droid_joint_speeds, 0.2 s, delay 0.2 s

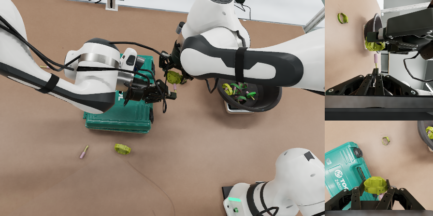R joints 110 3 -76 -129 5 131 57, 426 -198 206, 0 0 -100, -40 -92 0, 61. L joints -13 44 -53 -102 -114 157 73, 345 -186 212, -2 -98 -22, 0 -22 98, 5. Camera -1 -2 851, 42 -20 -89, -6 -98 20

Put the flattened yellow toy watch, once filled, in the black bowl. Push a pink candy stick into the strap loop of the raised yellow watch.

[0.00, 0.00, 0.00, 0.00, 0.00, 0.00, 0.00, 0.77, -0.01, 0.08, 0.05, 0.15, 0.31, 0.00, -0.26, 1.00]
